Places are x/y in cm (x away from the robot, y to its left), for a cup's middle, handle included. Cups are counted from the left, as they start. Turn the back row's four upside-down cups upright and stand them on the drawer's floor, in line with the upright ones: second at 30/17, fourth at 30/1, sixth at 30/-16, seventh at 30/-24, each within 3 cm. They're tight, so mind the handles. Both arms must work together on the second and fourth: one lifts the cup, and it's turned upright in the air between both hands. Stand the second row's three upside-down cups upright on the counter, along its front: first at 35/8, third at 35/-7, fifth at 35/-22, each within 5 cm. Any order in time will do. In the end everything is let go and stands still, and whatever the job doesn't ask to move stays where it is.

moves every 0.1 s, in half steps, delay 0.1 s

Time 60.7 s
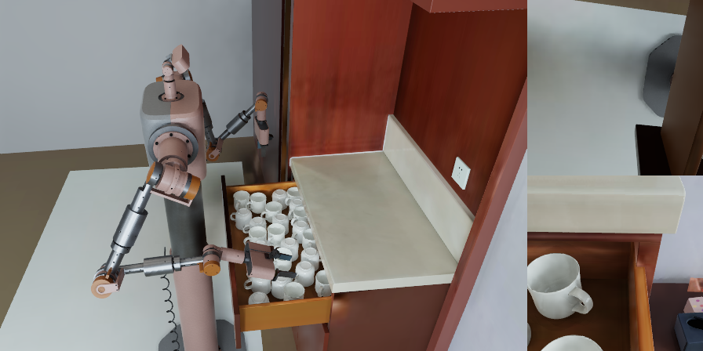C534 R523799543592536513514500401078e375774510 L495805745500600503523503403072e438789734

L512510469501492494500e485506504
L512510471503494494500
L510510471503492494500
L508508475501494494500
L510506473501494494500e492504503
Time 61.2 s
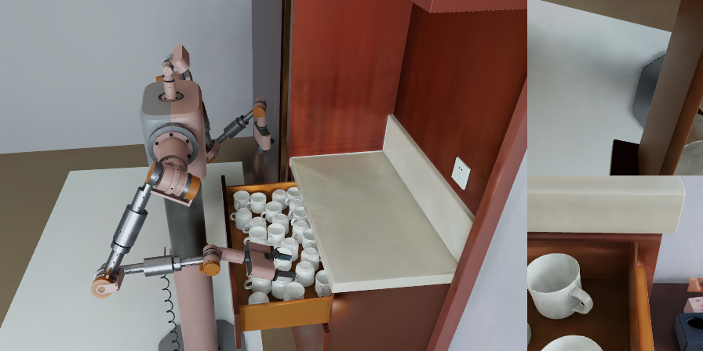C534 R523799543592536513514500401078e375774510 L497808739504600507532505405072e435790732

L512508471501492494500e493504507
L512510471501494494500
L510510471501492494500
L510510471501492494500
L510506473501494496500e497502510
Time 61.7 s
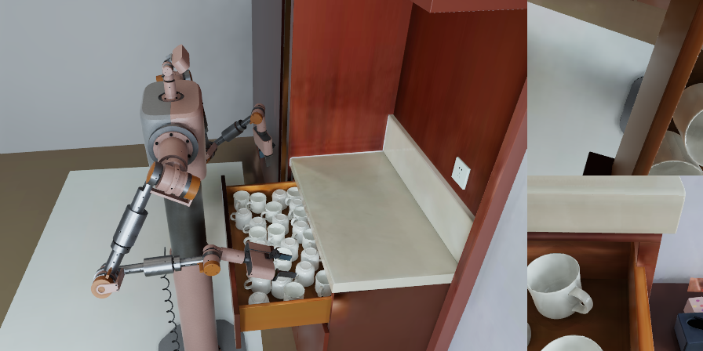C534 R523799543592536513514500401078e375774510 L499811733509599509541505409072e432792730

L510506475501494496500e498500516
L510508475503494494500
L512510471503492494500
L510510469501492494500
L510510469501492494500e499500510
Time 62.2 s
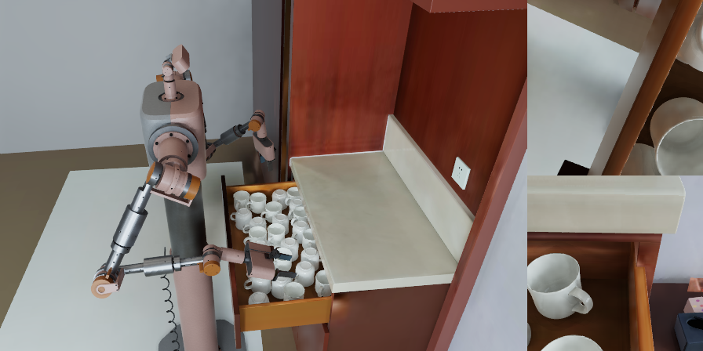C534 R523799543592536513514500401078e375774510 L502814727512598513549505413072e430792730

L510506475501494496500e503498521
L509506477503496496500
L512508473501492494500
L510510471501492494500
L510510469501492494500e505498509
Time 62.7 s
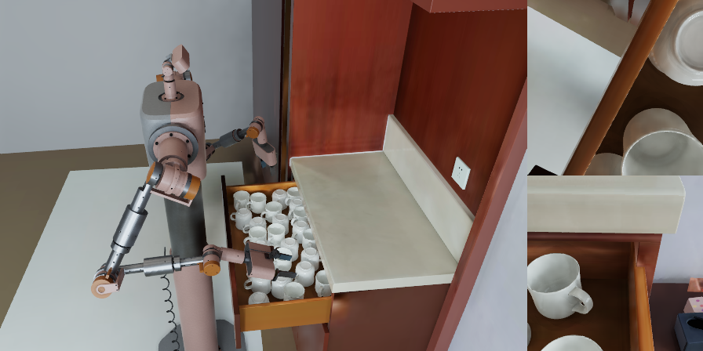C534 R523799543592536513514500401078e375774510 L504817722515597516557505418072e429793730

L510508469501490494500e510498516
L509506477503496496500
L509506477503496496500
L510506475501492496500
L510506475501494496500e511496510
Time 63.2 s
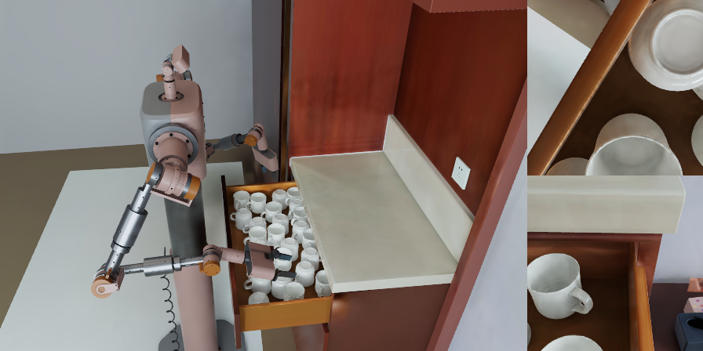C534 R523799543592536513514500401078e375774510 L505821716518596520564504423072e429793730

L509506477501494496500e514496518
L509504479501496496500
L509502481501496496500
L507502483501496496500
L507502483e514494514
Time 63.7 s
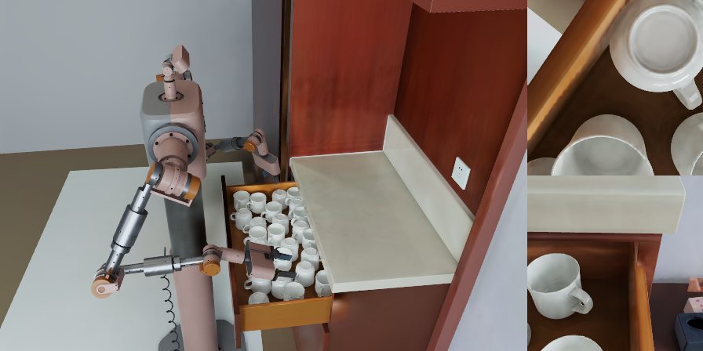C534 R523799543592536513514500401078e375774510 L507823712520595523569503428072e430792731

L506500485498498498500e519494521
L508500489500498498500
L506500487
L506500487500498498500
L506498487e514494514
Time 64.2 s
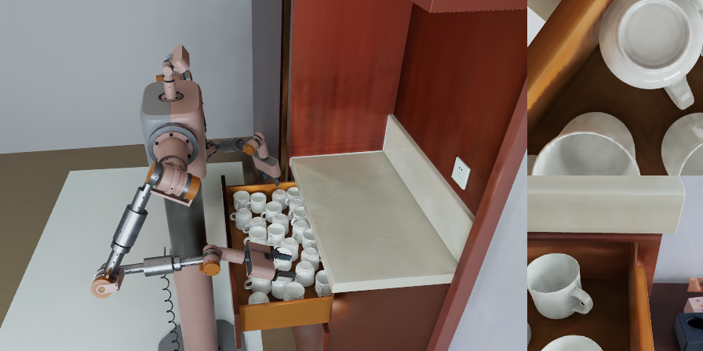C534 R523799543592536513514500401078e375774510 L507825710520595525571503430072e432792732

L506498489e518492519
L505498491500500498500
L505498491
L503498490
L503498490498500498500e512494512
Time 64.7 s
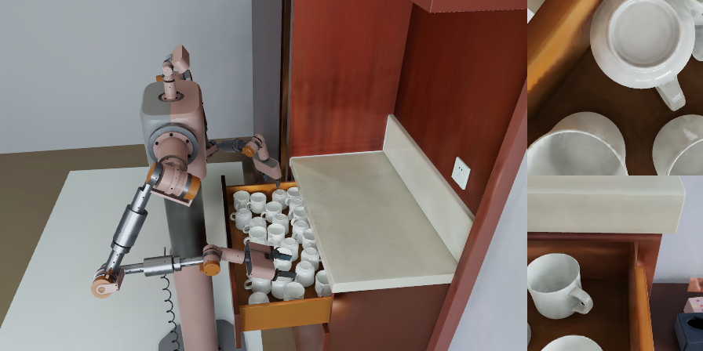C534 R523799543592536513514500401078e375774510 L508825709521594526573503431072e433791734

L504498488e514494514
L505498491500500500500
L505498491
L505498491500500498500
L505498491
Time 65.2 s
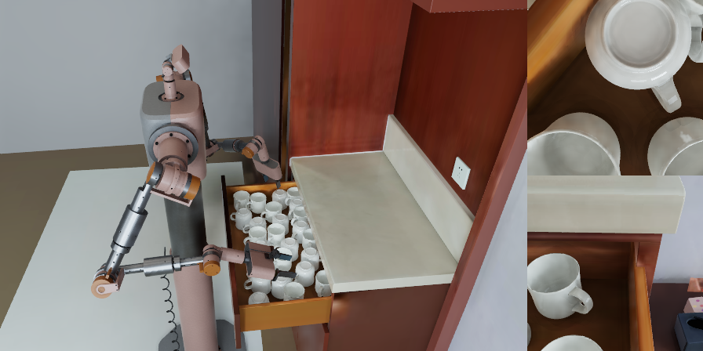C534 R523799543592536513514500401078e375774510 L508826708521594526574502433072e435791735

L503498490498498498500
L503498490e511496506
L503498490e513494506
L503496492
L503494492
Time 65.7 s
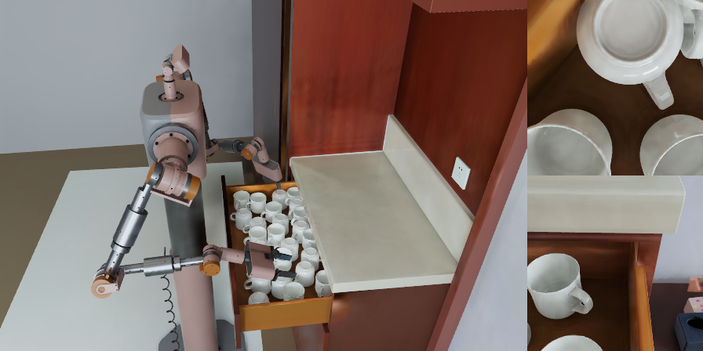C534 R523799543592536513514500401078e375774510 L509826706522594527575501434072e436790735

L503494494
L503496494
L503496494
L503498496
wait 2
L504510501
L508522501500502500500
L510528501
L506520501500502500500
L506518503
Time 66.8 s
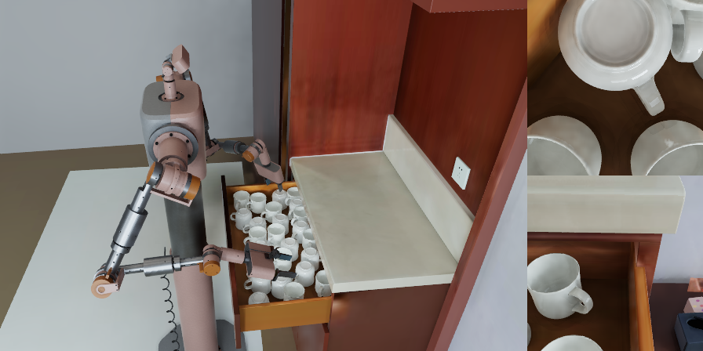C534 R523799543592536513514500401078e375774510 L511829705523594526574500433072e436790736

L508524503500504500500
L508526503
L508524503
L508520503500502500500
L506516503
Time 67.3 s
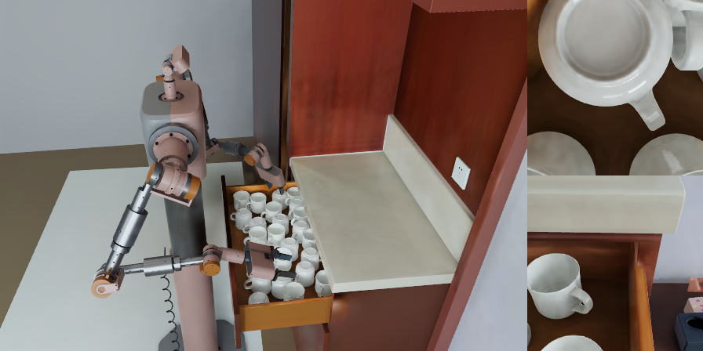C534 R523799543592536513514500401078e375774510 L513835706524594525572500431072e435790737

L504516503
L504516503
L504514503500502500500
L504512503
L504512503
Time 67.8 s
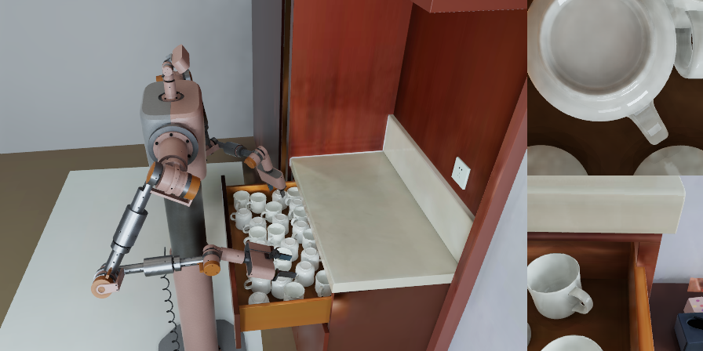C534 R523799543592536513514500401078e375774510 L514839706525594525571500430072e435790738

L502510502
L502508502
L502508502
L502508502
L502508502
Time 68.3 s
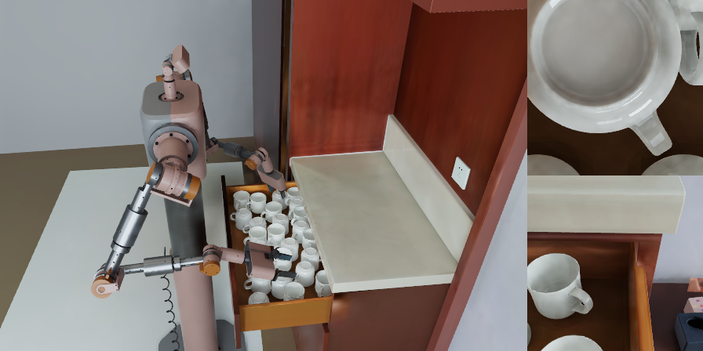C534 R523799543592536513514500401078e375774510 L515841707525594525571500430072e434790739

L502506502
L502506502
L502506500
L500504500
L500504502
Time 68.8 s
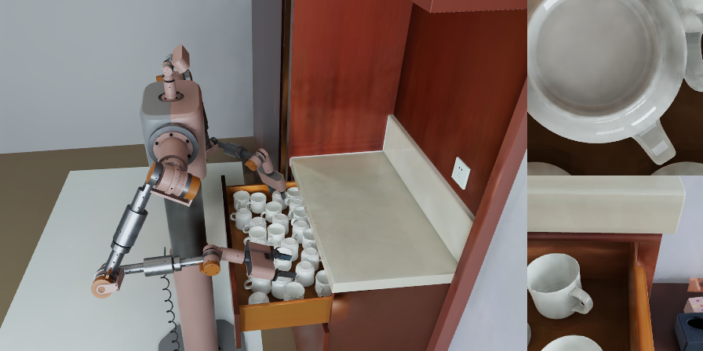C534 R523799543592536513514500401078e375774510 L515842707525594525571500430072e434790739

L502506502
L502506502
L502504500
L502504500
L502504502
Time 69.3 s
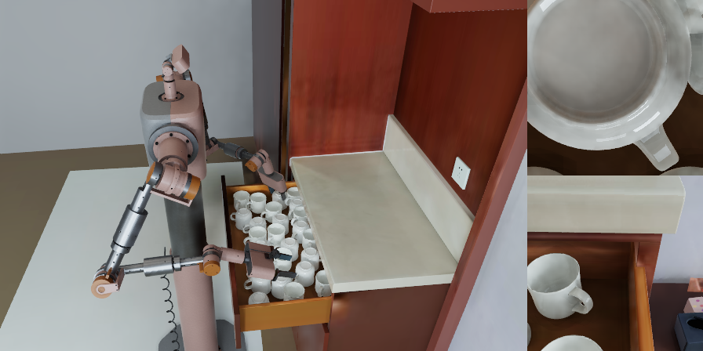C534 R523799543592536513514500401078e375774510 L516844708524594525571500430072e434790739

L500506500
L502506500
L502506502
L500504500
hold
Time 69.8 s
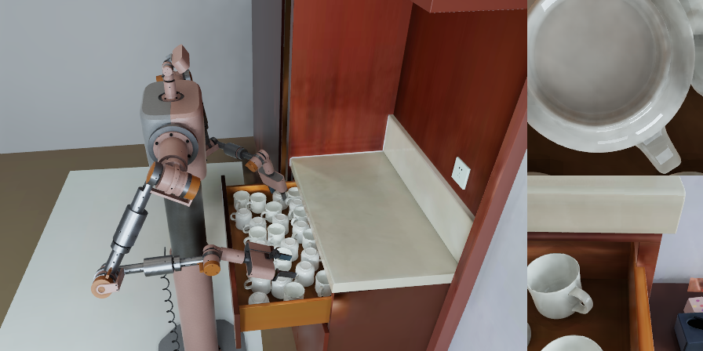C534 R523799543592536513514500401078e375774510 L516844708525594525571500430072e434790739

L500504500500500500466
L500504500500500500466
L498504498500500500477
L498502498500500500477
L500502500500500500477
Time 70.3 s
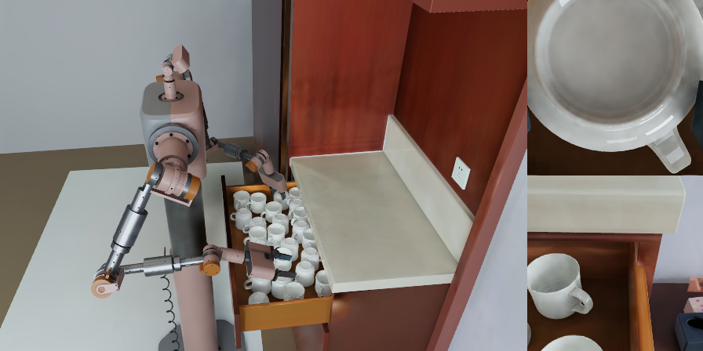C534 R523799543592536513514500401078e375774510 L516844708525593526571500430061e434790739

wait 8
L498504498498500500514
L500504498498500500511
L498504502
hold
hold
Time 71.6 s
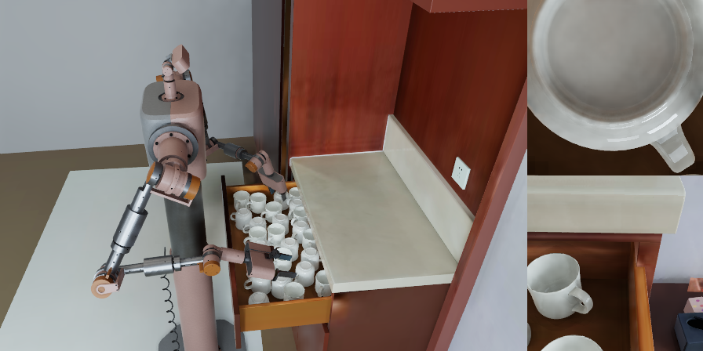C534 R523799543592536513514500401078e375774510 L516845708525594525571500430073e434790740

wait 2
L495476493
L488450488
L482426481
L481410477
L485426480
L492446485
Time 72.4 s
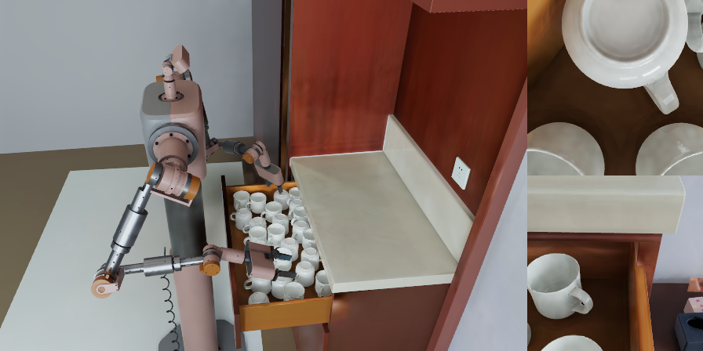C534 R523799543592536513514500401078e375774510 L511830705524594525571500430072e435790737

L497472493
L500492498
hold
hold
L504510503
L509520505
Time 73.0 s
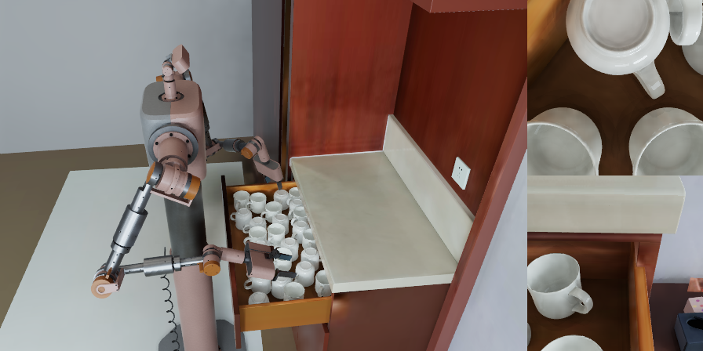C534 R523799543592536513514500401078e375774510 L511825704524594524571500430072e437790736

L511524508
L509522507
L509522507
L511524508
L511526510
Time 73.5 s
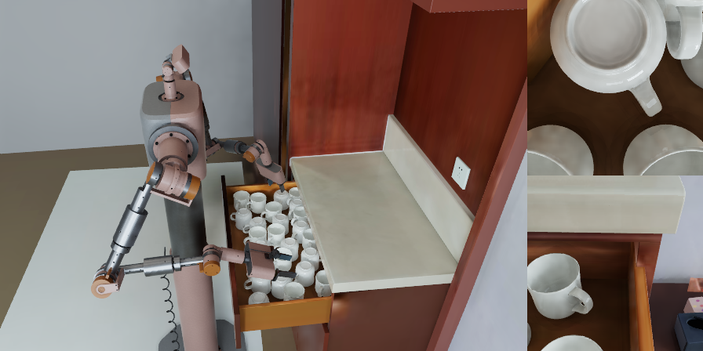C534 R523799543592536513514500401078e375774510 L514830705525594525571499430072e437790737

L509524509
L507522507
L507520507
L503512505
L503512505
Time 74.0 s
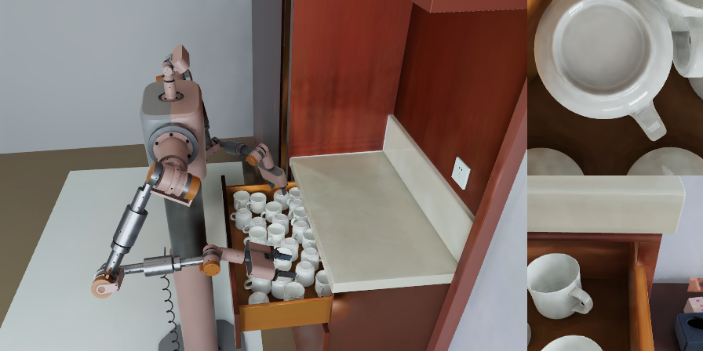C534 R523799543592536513514500401078e375774510 L516836707525594525571499430072e436790738

L506514503
L503514505
L503514505
L504512503
L502510502
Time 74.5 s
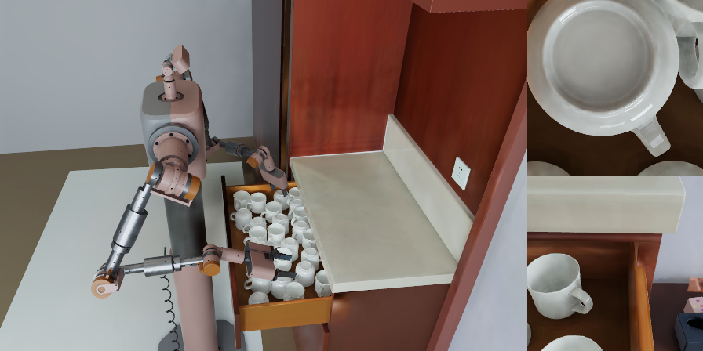C534 R523799543592536513514500401078e375774510 L517839708525594525571499430072e436790739

L502508502
L502508502
L502508502
L502508502
L502508502
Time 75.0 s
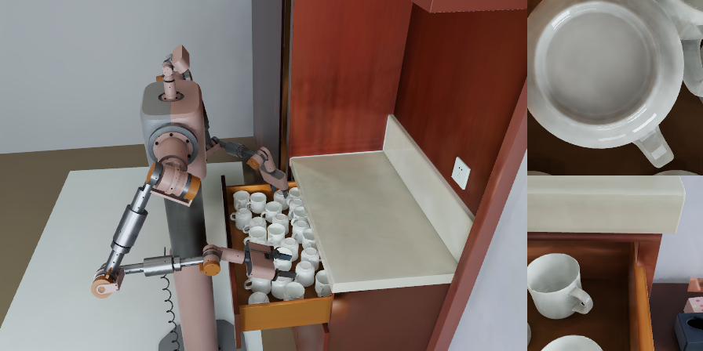C534 R523799543592536513514500401078e375774510 L518841708525594525571499430072e436790739

L502506502
L500506502
L500504500
L502504502
L502504502
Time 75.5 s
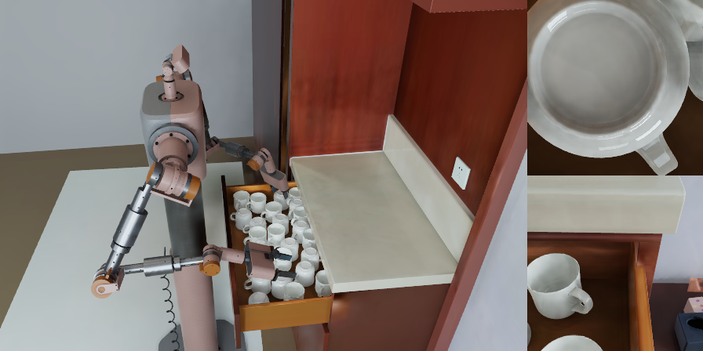C534 R523799543592536513514500401078e375774510 L518842708525594525571500429072e436790740

L500504500
L502506500
L502506502
L500504502
L502504500
